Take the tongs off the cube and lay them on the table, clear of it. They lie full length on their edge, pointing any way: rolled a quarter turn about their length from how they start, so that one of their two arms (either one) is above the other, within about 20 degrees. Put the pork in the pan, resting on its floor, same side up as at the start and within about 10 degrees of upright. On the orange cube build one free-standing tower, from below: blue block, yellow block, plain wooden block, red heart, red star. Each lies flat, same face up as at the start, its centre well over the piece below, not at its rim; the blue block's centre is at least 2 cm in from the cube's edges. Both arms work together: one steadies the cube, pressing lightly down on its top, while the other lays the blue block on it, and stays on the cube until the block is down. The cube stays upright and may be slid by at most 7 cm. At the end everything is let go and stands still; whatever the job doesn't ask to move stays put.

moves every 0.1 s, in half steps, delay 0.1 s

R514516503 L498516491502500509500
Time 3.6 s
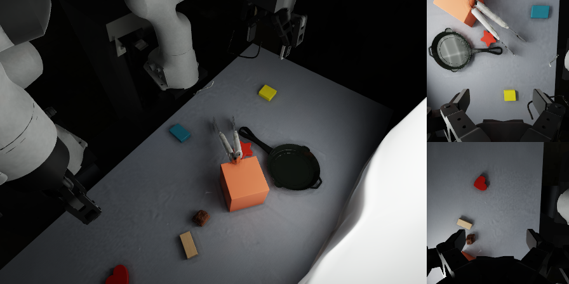C557 R443605284498600502425497566085e357518362 L529602374500600500427500569085e442518453

R525532507 L497532483505498519500
R541550510500498500495 L499548471509498528494
R545554509500496500495 L502548468509498528494
R545552509500498498493 L496546469509498530492
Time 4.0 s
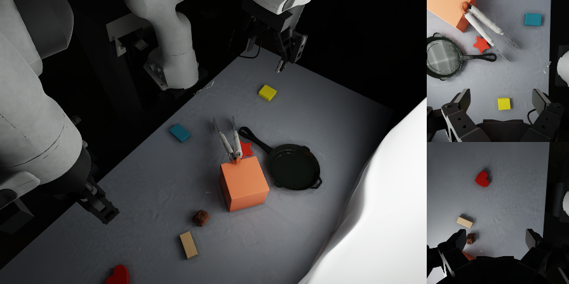C557 R448612286498600501424497565082e361516359 L528610370486599504427487567081e451514445

R545552511 L495544471507498530500
R545554511498498498494 L497546471509500530494
R545554511 L500548467509500530500
R545554509500498500495 L498548467509498530493
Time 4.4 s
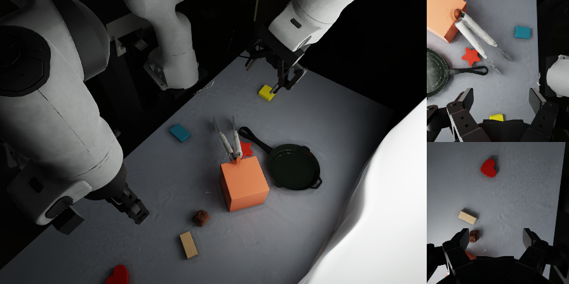C557 R457623288499600501423498564075e369513352 L527620365465593510431467565074e467511431

R543552508 L500546469507498530500
R547552509500498500494 L497544471507498530494
R547552511 L498546469509498530500
R545552511500498498495 L500548467509498530494
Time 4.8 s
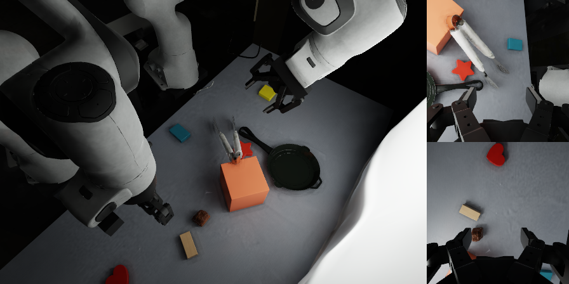C557 R466634290498600501422498562069e380511343 L526630359445583514439450561066e483513416

R546552507 L500548467509498530500
R546552507500498498494 L500546469509498528494
R547552509 L500544469509498528500
R545552511498498500495 L498546467509498530493
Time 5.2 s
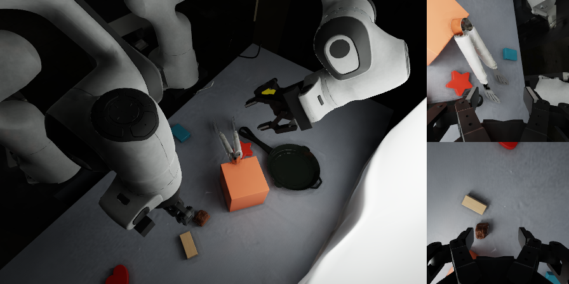C557 R475645292500600501421499561063e392511335 L525641353429568518451434556060e498522401

R541548508 L500544469507498530500
R526532505 L504528480505500517500
R522526502500498500500 L503518484504500513500
R522522502 L499512486504500513500
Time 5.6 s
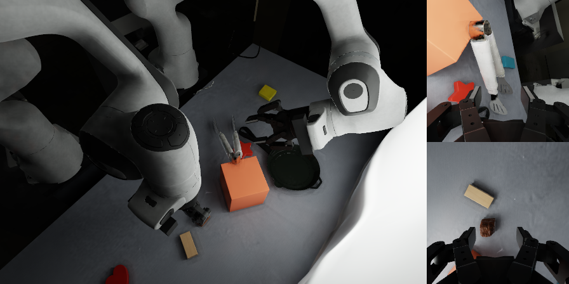C557 R481653294500600501420499560058e403513329 L525649348419554520462424553054e510534391

R526528505 L499524484503498515500
R522526504 L503526486504498513500
R516518501498498500495 L500510490502500509500
R514514501498498500495 L501502492
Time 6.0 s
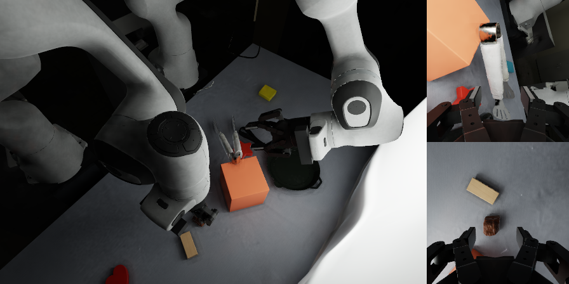C557 R485658294500600501420499560057e408515325 L524653346414546521469419550054e515540388

R512514502 L501506494501500504500
R510514500 L499508496
R510512500 L501508494501498506500
R512512500 L501506494
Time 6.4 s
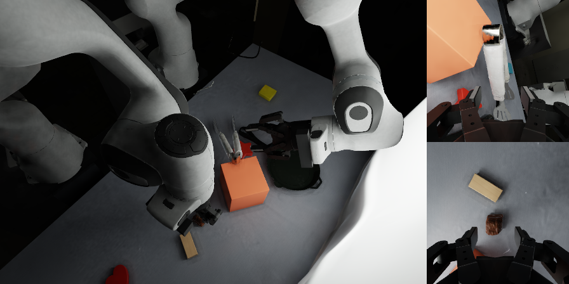C557 R487661295500600500419500559053e410517324 L524654345413544521471418550054e516543387

R510510502 L501504496
R504506499 L501502496
hold
hold
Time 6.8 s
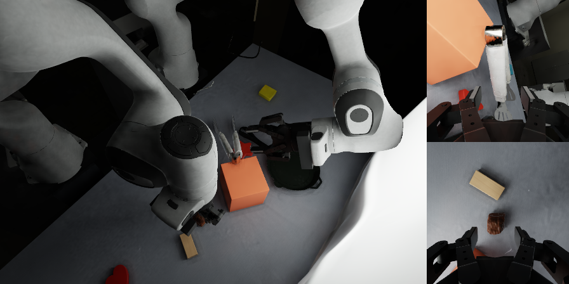C557 R489662295500600500419500559053e412518323 L524654345412543521472418550054e517544386

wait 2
R502520500 L485510503
R504540503500504500500 L470520509
R504552503 L459524511
R504546499500504500500 L462520509
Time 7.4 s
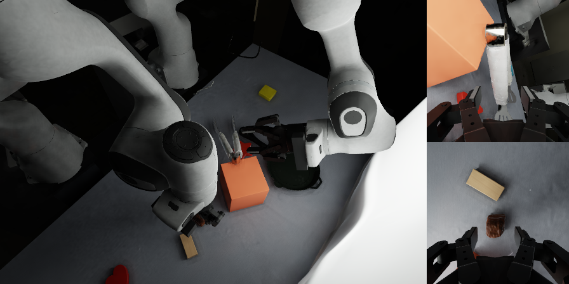C557 R489667296500600500420500560053e415519321 L521657346412542521472417549054e517544386

R503532496 L472510507
R502526498 L476510508
R502516500500500500460 L485508505500500500460
R502506500500500500460 L494504501500500500460
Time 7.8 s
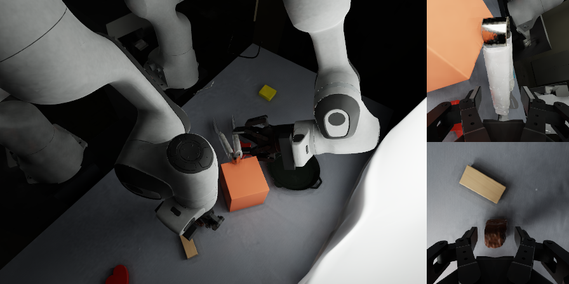C557 R489674296500600500421500561051e420523318 L515660347412542521472417549053e515542386

R502500498500500500460 L500500498500500500460
R500500500500500500460 L500500500500500500460
R500500500500500500469 L500500500500500500468
R500500500500500500469 L500502500500500500474
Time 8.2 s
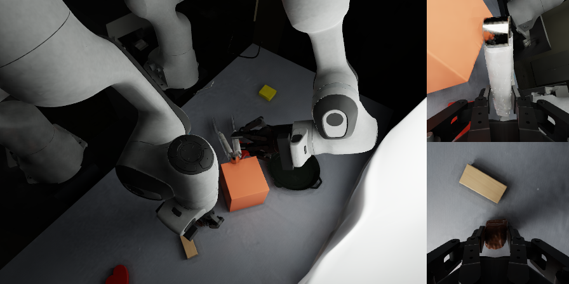C557 R489674296500600500421500561032e421523317 L514660347412542521473417549026e515542386

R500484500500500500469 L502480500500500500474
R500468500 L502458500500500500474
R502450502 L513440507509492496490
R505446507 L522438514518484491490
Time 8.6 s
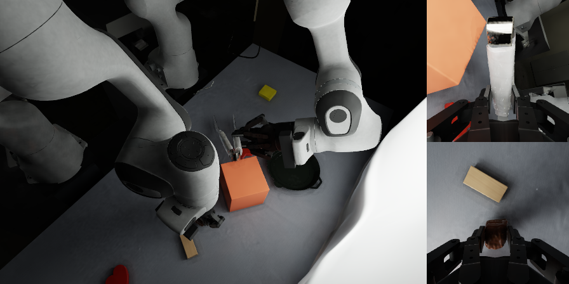C557 R490670295500600500421500561032e418521319 L515655347412542521471417548022e514540387

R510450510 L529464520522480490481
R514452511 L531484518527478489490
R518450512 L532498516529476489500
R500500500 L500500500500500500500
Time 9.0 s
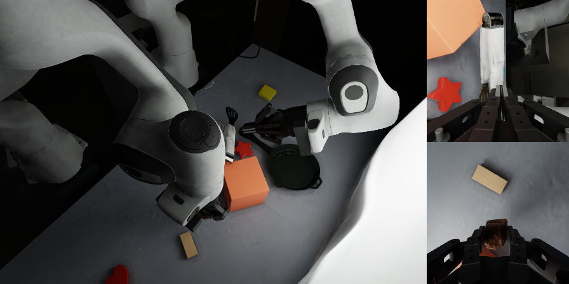C557 R492660297500600500421500561032e413518323 L522648350413546515459413527001e511535391

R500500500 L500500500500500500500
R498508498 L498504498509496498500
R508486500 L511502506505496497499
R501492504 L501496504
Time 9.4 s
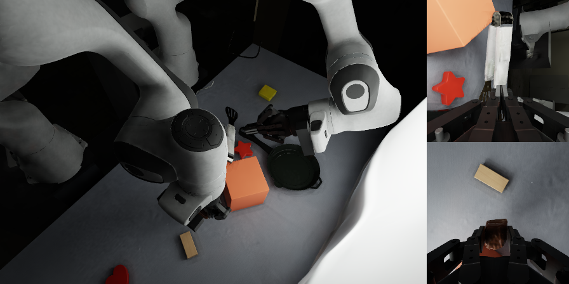C557 R493659296500600500421500561032e412517324 L523649350413547514457413524001e511535391

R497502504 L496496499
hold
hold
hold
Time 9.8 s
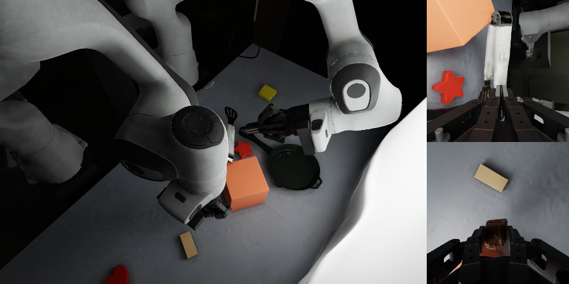C557 R493658297500600500421500561032e412517324 L523649350413547515457413524001e511535391

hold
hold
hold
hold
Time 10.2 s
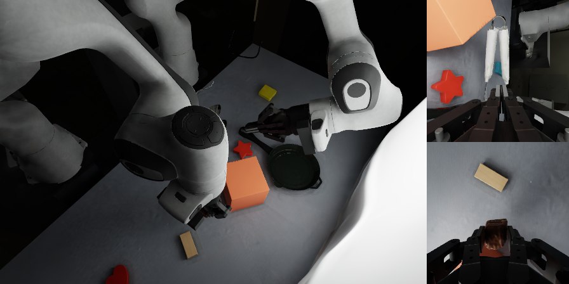C557 R493658297500600500421500561032e412517324 L523648350413547515457413524001e511535392

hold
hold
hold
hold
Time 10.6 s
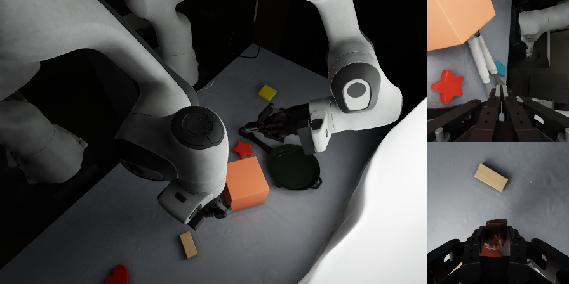C557 R493658297500600500421500561032e412517324 L523648351413547515457413524001e511535392

hold
R497500495 L490506500502500488499
R494500491 L481510503506498477499
R490500486 L469514502508498467514
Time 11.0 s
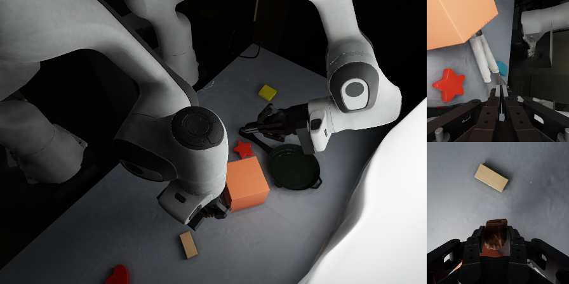C557 R492658296500600500421500561031e412517324 L522649351415551515453415522001e509533392

R487500483 L467514504509498465500
R485498481 L471520505511500465506
R484498479 L471518505511500465500
R484496479 L471518503511498463500
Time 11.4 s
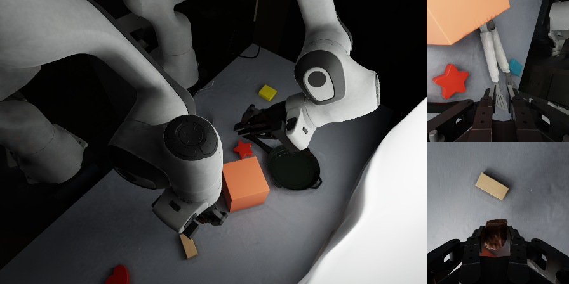C557 R490659293500600500421500561031e411517323 L516652351430569520433428516012e498524397

R484498479 L471516505509498463500
R484498479 L470516507509498463506
R486498479 L473516503511498463506
R485496481 L473518503511500463507
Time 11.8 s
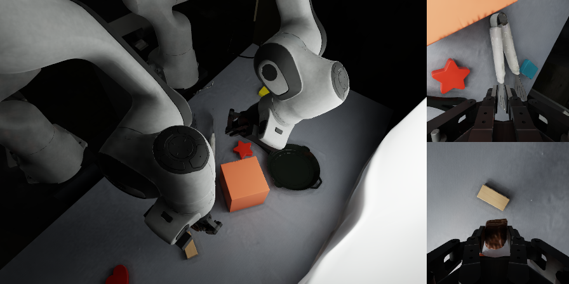C557 R487659288500600500421500561031e410517322 L510655352450583524416447510013e487518402

R485496481 L471516503511500465500
R485496483 L473516503509498465505
R488498486 L477514506509498465500
R493498493 L485508503506500479500
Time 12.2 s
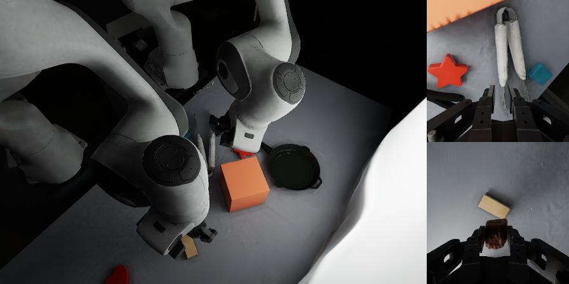C557 R485659284500600500421500561031e409517322 L504658352473591531405469506019e481515405

R495498495 L487508502505500483500
R495498495 L494508501505498483500
R493498493 L486510499506500481500
R495496493 L484506499503500484500
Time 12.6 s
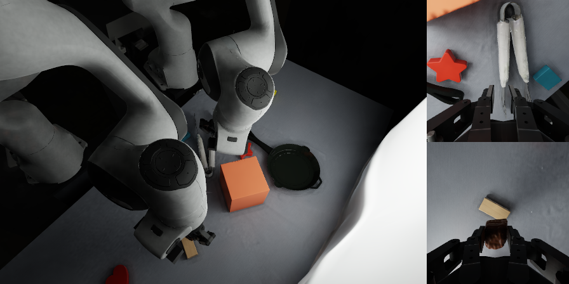C557 R484659283500600500421500561031e409517321 L501660353485592535402483505020e478515406

R494496497 L492504500503498484506
R496496497 L491504502505498485506
R494498497 L486506499505500485500
R496498497 L492506499502500488500
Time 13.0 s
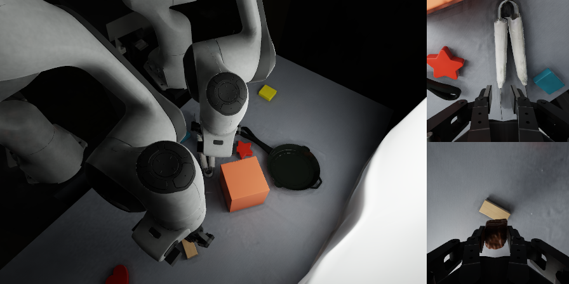C557 R483659282500600500421500561031e408516321 L498661353495592538400494503026e476514406

R496498497 L500504500
L504504501
hold
hold
